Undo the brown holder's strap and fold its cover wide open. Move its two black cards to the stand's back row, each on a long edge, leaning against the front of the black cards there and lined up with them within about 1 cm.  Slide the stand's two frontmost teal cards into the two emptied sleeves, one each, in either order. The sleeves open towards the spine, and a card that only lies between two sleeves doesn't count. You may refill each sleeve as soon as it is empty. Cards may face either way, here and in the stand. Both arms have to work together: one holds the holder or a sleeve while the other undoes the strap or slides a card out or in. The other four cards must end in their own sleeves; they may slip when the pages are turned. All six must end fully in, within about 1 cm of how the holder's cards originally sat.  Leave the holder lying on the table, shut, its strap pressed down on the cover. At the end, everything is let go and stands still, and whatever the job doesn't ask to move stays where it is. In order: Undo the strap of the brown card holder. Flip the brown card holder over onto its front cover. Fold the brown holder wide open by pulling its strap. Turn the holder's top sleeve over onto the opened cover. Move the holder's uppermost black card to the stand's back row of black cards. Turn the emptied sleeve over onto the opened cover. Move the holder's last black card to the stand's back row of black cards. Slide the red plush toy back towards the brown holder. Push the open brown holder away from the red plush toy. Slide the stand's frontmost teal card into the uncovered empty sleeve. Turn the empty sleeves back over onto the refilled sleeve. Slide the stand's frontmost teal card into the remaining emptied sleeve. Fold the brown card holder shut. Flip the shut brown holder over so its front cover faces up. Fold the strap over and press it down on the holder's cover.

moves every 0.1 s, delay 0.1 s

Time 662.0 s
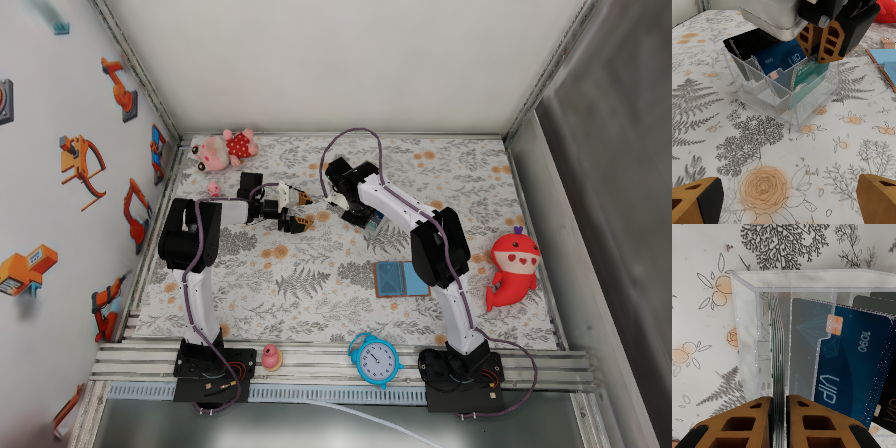C561 R515725377516597519552475582005 L479724380596527507508497400066

R501500497499497499500
R501500497499496499500
R501499496500496499500
R500499496500495500500
R500498497500495500500
R500498497500495500500
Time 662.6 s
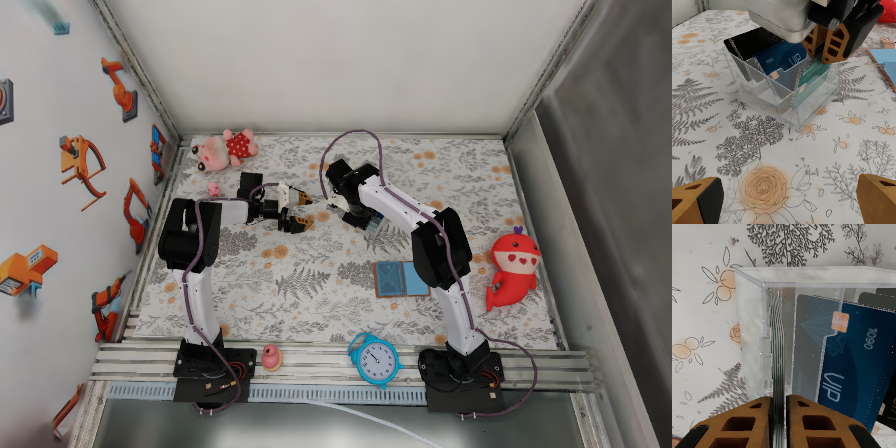C561 R516725375516597519550475583005 L479724380596527507508497400066

R500499497500495500500
R500500497500495500500
R500500497499495500500
R500500497499495499500
R500500497499495499500
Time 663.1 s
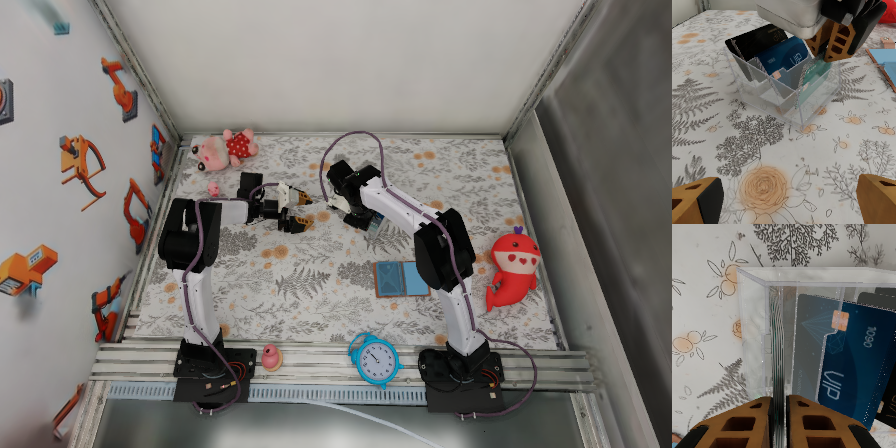C561 R516725375515597520548475584005 L479724380596527507508497400066

R500500496499496500500
R500500496499496500500
R500500497499496500500
R499500498499497500500
R499500498499497500500
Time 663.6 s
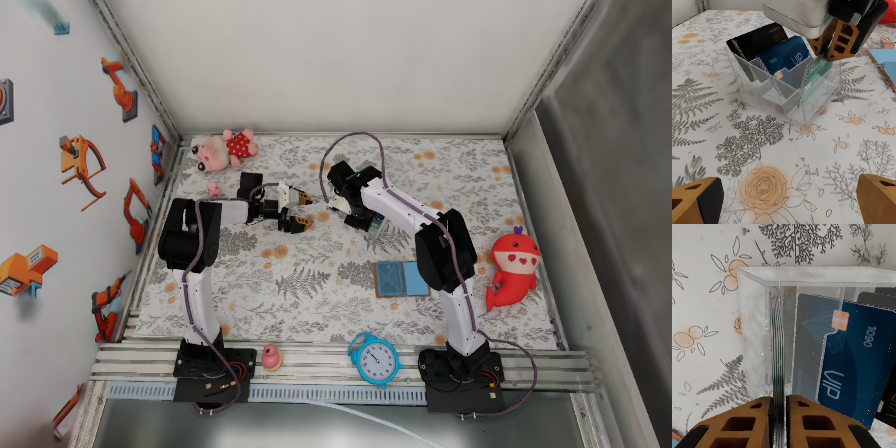C561 R516725374515597520546475585005 L479724380596527507508497400066

R499500498
R499500498
R499500498
R499500498
R499501498
R499501498
R499501499
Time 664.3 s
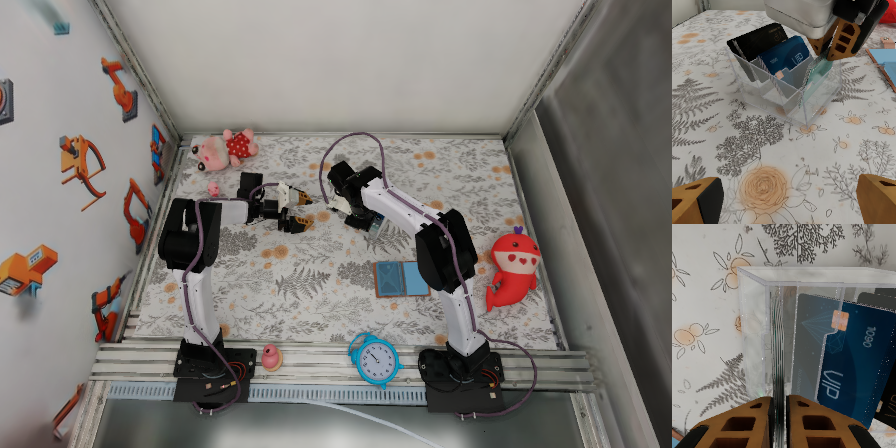C561 R516724374515597521545475586005 L479724380596527507508497400066

hold
R498501499
hold
R498502500498500501500
R498506501495500501500
R498507502494499501500
R498507502494500501500
R499510501494500500500
R501514499493501499500
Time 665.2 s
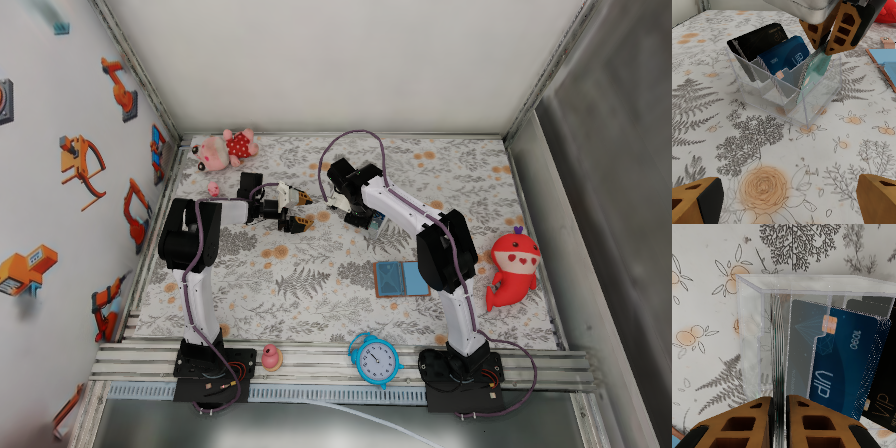C561 R515722375513597522543475586005 L479724380596527507508497400066

R501515498493501499500
R501516499493501499500
R501517499494501499500
R501517499494501499500
R501517499494501499500
R501517499494501499500
R501517499494501499500
R501517499494501499500
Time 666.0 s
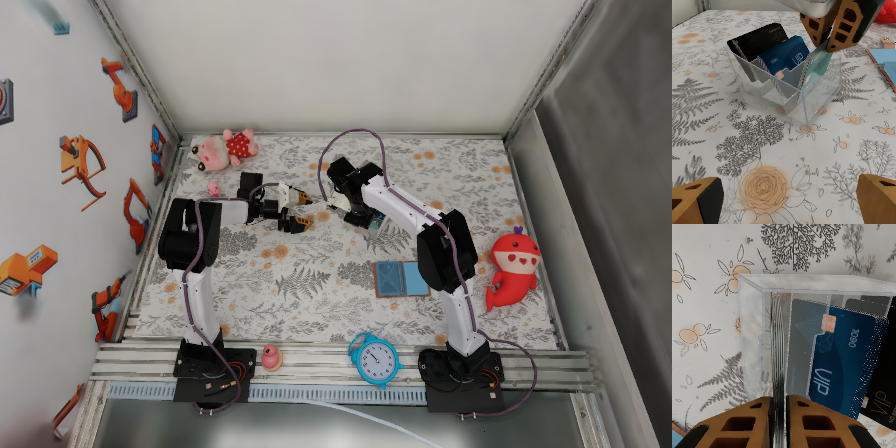C561 R515722375513597521543475587005 L479724380596527507508497400066

R501515499494501499500
R502509499496501500500
R502503499
R502501499
R502501499
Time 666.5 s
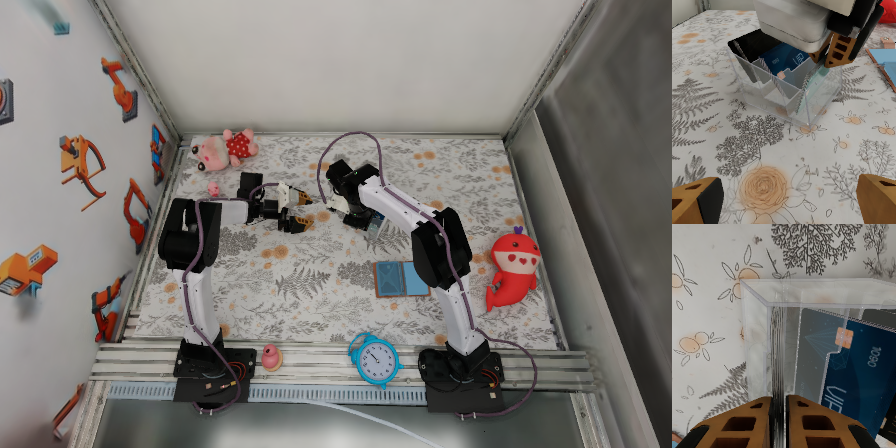C561 R515726375514598517543478588005 L479724380596527507508497400066

R502501499
R502501499
R502501499
R502501499
R502500499
R502500499
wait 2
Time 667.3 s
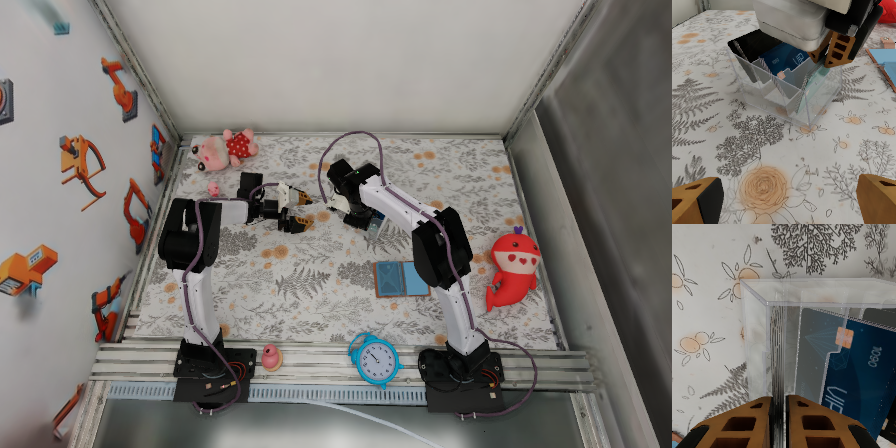C561 R515726375513598516544479588005 L479724380596527507508497400066

R502500499500500499516
R502500499500500499516
R501500500500500499510
hold
hold
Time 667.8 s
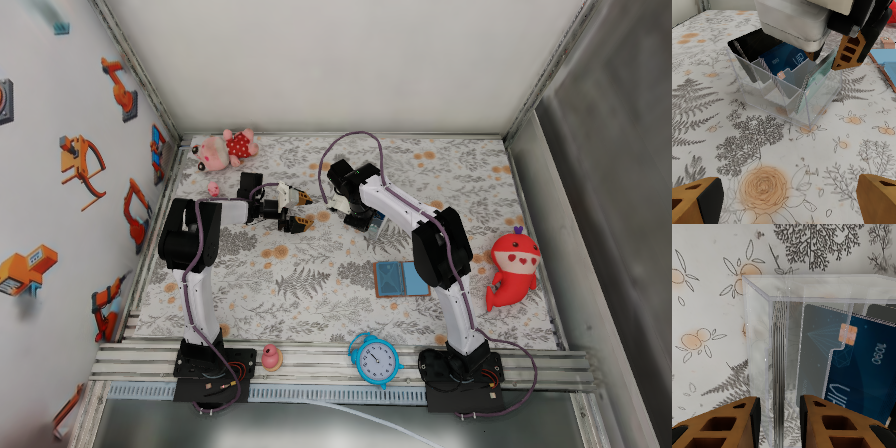C561 R515726374514598515544480588020 L479724380596527507508497400066

hold
R500500502
R500500502
R499500502
R499500502
R499500502
R499500502
R499500502
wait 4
R503498500501500503508
R507496499502501505508
R515495498502501504517
R519490498502500504513
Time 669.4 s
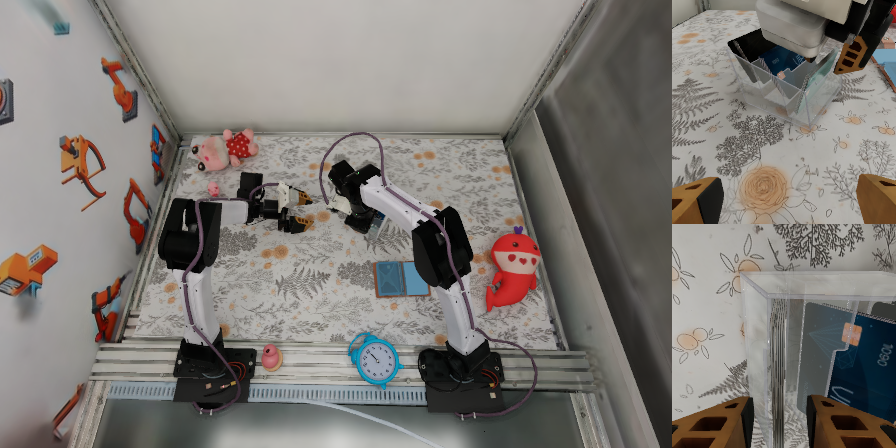C561 R518729373515598513544482588033 L479724380596527507508497400066

R515482501505499505507
R512480501505499505511
R511483500505499504511
R510486500504499503506
R511487500504499503500
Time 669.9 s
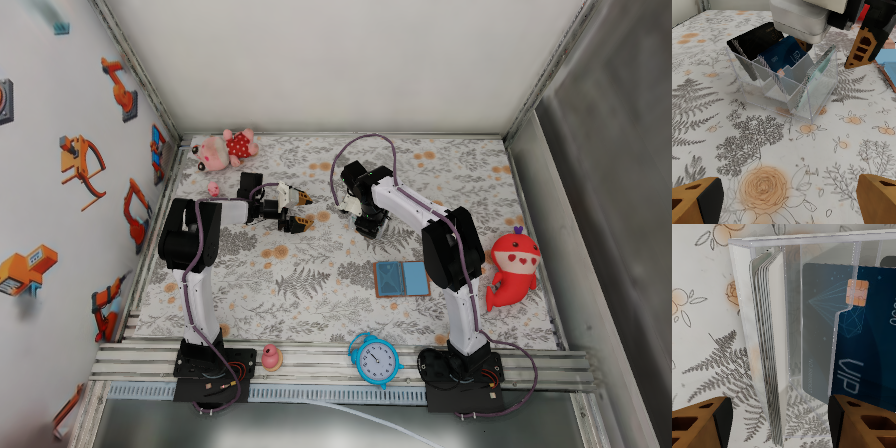C561 R523728373513598513545482588049 L479724380596527507508497400066

R509487501504500503500
R509488500504500503500
R509488499504500502500
R508488498504500502500
R505487499504500502500
